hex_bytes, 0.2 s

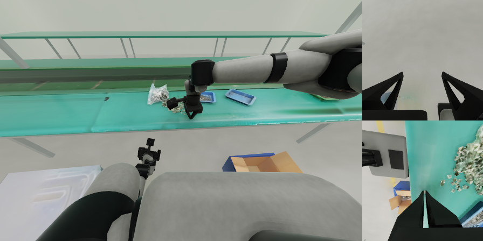R 50 346 359, 0 100 1, -14 -1 99, 4. L -205 647 339, -10 64 77, 98 21 -5, 89. Base. Camera 358, 0 72 69, 100 0 0

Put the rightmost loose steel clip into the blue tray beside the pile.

8057E17AD82B7F57FDFFF800800800800800800023800800800
